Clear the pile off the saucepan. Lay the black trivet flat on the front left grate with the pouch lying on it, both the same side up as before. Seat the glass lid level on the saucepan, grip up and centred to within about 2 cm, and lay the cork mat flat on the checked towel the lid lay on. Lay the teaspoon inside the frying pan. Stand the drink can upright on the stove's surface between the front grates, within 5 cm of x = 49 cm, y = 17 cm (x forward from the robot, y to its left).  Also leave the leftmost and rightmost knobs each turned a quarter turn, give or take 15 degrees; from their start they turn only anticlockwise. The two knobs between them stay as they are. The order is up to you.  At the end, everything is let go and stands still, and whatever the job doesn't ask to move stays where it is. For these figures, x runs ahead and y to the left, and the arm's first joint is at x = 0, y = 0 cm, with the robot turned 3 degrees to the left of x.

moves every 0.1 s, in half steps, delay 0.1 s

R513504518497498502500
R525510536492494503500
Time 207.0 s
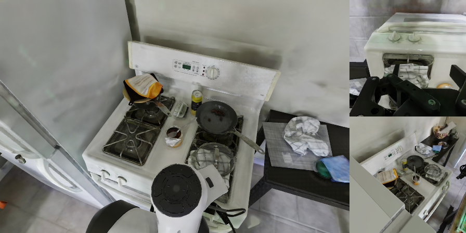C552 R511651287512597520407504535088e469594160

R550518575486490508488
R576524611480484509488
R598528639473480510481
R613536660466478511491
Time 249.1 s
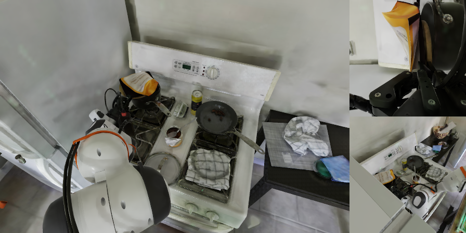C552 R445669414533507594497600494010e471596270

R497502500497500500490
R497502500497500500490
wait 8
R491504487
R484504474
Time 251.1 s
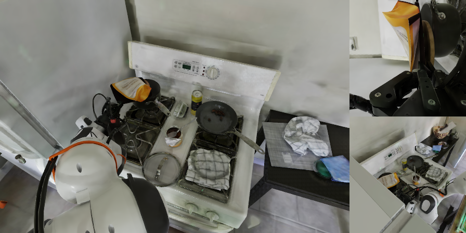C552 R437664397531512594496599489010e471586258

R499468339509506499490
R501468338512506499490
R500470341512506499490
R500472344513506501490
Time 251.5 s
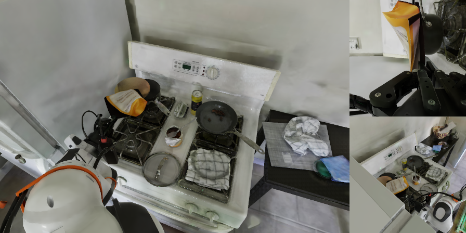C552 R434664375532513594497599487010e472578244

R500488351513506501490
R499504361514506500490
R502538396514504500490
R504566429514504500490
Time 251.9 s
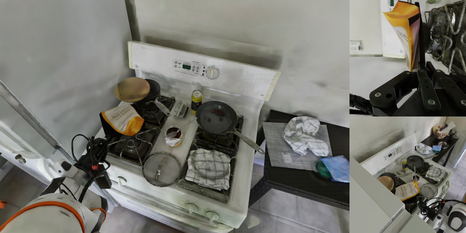C552 R433667355534513593497599487010e472575234

R503586466513502501490
R500600493511504502490
R490586510511502502490
R481570518513500501490
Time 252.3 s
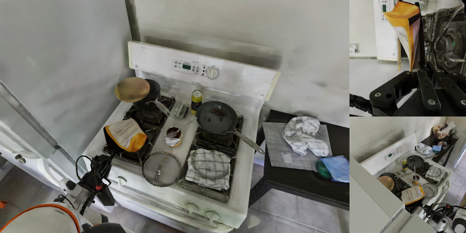C552 R436679344535512593497599488010e469576237

R476536525513498501490
R474508526514498502490
R474490526512498504490
R475486523512496504490
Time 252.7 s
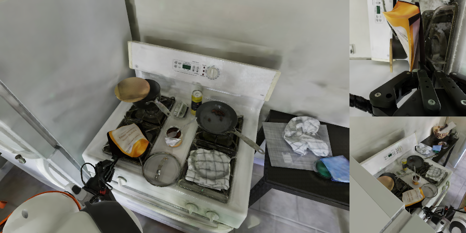C552 R436690343536512592498599488010e465581246

R476486522511496502490
R478488521511496502490
R478486521511498502490
R478486521511498502490
R478486521511498502490
R479486519511498502490
R479488519511498502490
R481490518510498503490
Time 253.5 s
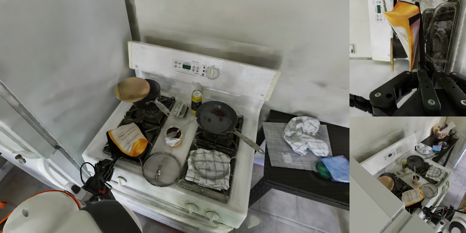C552 R436689344536511593498599489010e465581246

R483490514510498503490
R485488513508498501490
R486488512508498501490
R486488512508498501490
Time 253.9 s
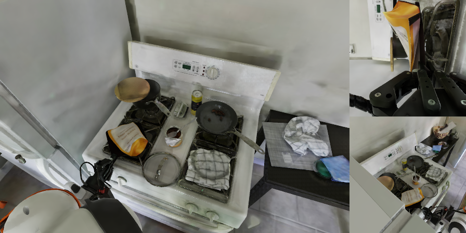C552 R435690345536511593497599489010e464581247

R486488512508498501490
R486488512508498501490
R486488512508498501490
R490490510507498500490
R492494506
R495498503
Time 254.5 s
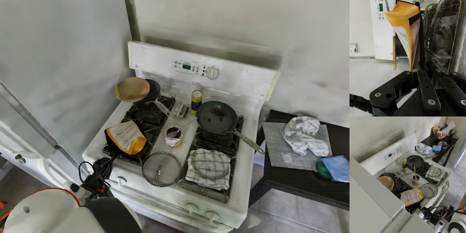C552 R434688346535509593497600492010e464582247

hold
hold
hold
hold
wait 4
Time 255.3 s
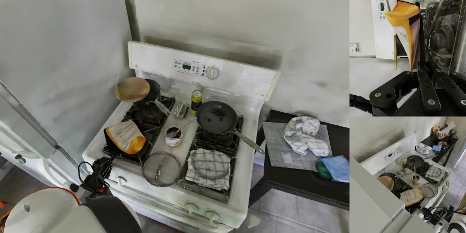C552 R433688346535508593497600493010e464582248

R502506499
R502512499
R502518499
R502522499
R500516500
R498510501
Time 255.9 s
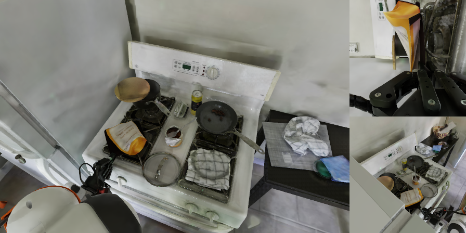C552 R434690346535508593497600493010e463583249

R498504501500500500515
R498500501500500500515
R500498500500500500515
R500502500498500501506
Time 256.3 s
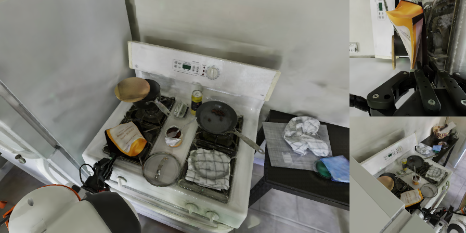C552 R433691346535507593497600493022e462584250

R493502476
R485500454
R478458445498498501507
R479416436498496501507
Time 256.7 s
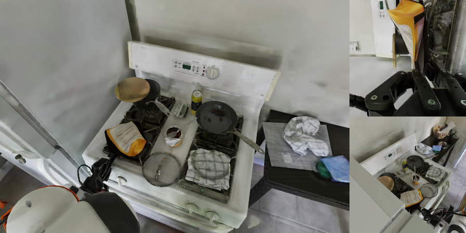C552 R431690345534507594497600494026e463583249

R486364456500494500514
R497326475497492500508
R508346531490492500510
R514376578483494500500
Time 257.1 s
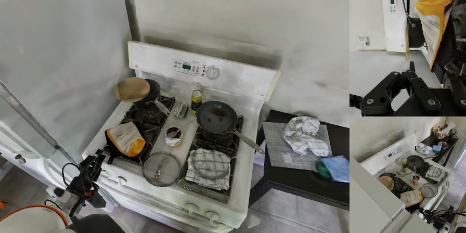C552 R425673342531504595497600497041e466578238

R523436626477496502500
R516482660475496503500
R511516678473498504500
R504538686473500504500
